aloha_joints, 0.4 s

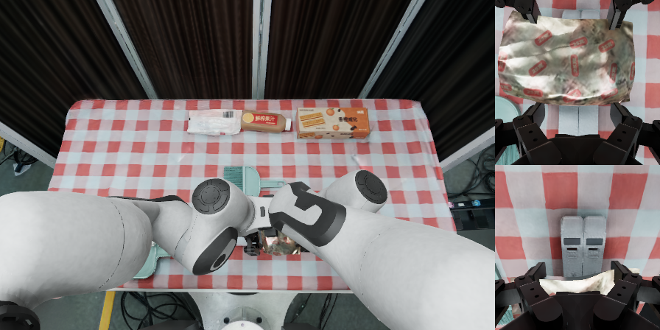R joints 7 1 3 -159 43 155 12, 356 -169 56, -4 28 -96, -100 -7 2, 78. L joints 15 17 -51 -151 1 171 8, 347 -67 63, 1 -27 -96, -100 -5 0, 78. Camera 187 -48 897, 39 2 -92, 2 -100 -1
[0.270, 0.294, -0.895, -2.640, 0.014, 2.990, 0.138, 0.92, 0.117, 0.026, 0.058, -2.777, 0.745, 2.704, 0.201, 0.92]

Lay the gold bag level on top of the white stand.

[0.302, 0.320, -0.886, -2.686, 0.025, 3.045, 0.191, 0.92, 0.151, 0.030, 0.095, -2.815, 0.887, 2.772, 0.151, 0.92]
